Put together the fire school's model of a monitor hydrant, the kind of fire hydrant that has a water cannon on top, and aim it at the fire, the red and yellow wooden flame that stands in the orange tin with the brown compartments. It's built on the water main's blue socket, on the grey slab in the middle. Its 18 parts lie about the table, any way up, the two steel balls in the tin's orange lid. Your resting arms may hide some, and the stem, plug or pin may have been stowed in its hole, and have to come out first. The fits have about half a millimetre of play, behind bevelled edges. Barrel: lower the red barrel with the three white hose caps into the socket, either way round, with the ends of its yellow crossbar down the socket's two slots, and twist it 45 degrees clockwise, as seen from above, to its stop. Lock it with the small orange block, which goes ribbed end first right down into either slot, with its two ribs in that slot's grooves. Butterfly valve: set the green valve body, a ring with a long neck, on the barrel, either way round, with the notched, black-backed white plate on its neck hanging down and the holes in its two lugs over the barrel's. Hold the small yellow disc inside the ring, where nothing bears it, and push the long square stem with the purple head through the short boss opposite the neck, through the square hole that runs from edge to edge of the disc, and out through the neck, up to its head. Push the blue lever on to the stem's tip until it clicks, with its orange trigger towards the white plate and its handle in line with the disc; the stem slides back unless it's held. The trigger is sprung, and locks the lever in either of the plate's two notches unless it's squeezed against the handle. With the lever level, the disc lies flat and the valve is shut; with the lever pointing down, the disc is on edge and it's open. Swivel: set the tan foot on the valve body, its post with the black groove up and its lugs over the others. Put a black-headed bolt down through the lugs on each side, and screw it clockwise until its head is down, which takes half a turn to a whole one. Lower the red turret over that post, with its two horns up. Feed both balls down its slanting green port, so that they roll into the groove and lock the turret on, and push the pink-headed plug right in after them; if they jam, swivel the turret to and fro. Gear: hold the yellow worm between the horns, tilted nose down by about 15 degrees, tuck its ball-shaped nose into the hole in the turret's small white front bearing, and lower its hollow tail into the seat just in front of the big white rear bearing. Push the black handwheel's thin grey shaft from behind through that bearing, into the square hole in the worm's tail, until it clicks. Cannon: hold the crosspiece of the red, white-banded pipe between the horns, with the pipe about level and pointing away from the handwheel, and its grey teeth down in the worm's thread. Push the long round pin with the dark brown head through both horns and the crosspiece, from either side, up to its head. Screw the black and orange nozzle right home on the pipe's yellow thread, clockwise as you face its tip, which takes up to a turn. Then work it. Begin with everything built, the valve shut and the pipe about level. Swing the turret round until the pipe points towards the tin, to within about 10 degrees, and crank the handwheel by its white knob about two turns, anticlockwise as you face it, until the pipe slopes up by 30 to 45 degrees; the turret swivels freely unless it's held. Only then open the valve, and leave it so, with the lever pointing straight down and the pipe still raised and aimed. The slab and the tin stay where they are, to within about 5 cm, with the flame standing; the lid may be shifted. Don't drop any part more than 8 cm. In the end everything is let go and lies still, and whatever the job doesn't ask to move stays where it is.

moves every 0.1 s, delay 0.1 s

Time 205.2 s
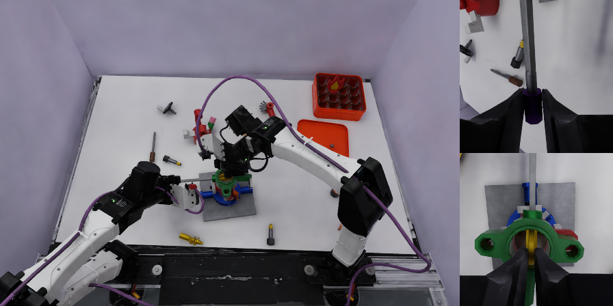C559 R498706355440580492488501599006 L457714351537571560507563422017

R501502499
R501502499
R501502499
hold
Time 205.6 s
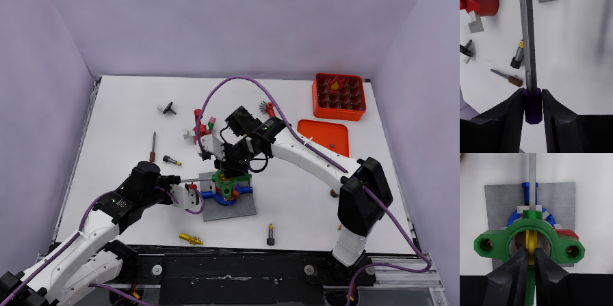C559 R498707355440580492488501599006 L457714351537571560507563422017

R500498499
R500497499
R500497499
hold
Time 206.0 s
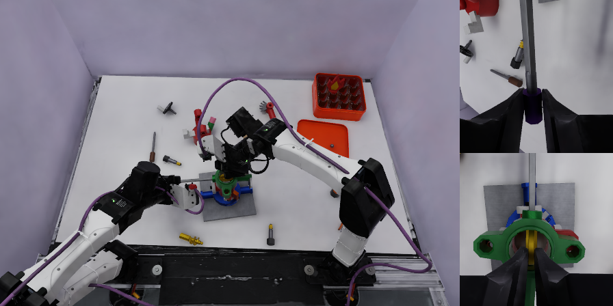C559 R498706355439579493488500599006 L457714351538571560506562422017

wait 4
R500502499498501499495
R500503498
R500503498
R500503498
R500503499
R500503499
R500503499
R500503499
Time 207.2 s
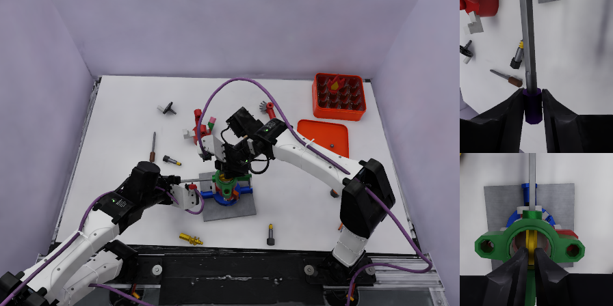C559 R498706354439579493488500599006 L457715351538571560506562422017

R500503499
R500502499
R500502500
R500502500
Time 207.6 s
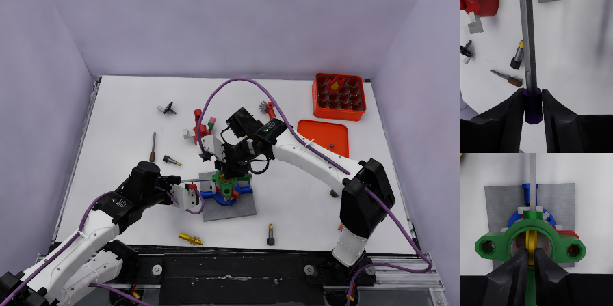C559 R498706354439579493489500599006 L457715351538571560506562422017

R500502500
hold
hold
hold
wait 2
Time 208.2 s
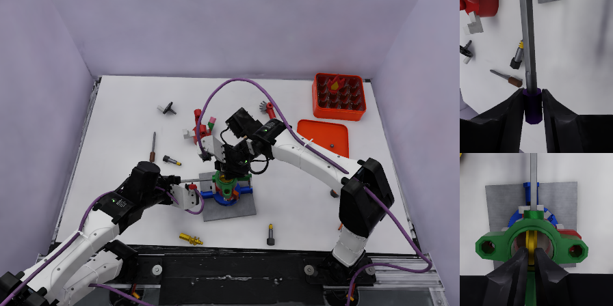C559 R498707354440579492489501599006 L457715351538571560506562422017

hold
L501500501
L503499501501499500490
L505499501
L507498501
L507498502
L506498503
L506498502
